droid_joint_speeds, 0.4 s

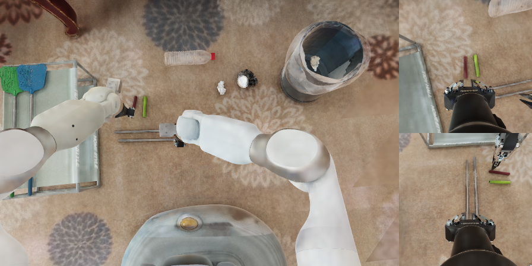R joints 5 84 -93 55 53 -24 -22, 437 50 43, 1 25 -97, 100 -2 0, 20. L joints -15 -71 114 -47 -138 26 -7, 543 235 49, 10 -3 -99, -18 -98 1, 24. Camera 309 -32 1063, 14 -2 -99, -4 -100 1

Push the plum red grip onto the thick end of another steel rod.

[-0.18, 0.03, 0.11, -0.23, -0.18, 0.10, -0.07, 0.80, 0.27, -0.19, 0.00, 0.53, 0.04, 0.12, 0.20, 0.76]
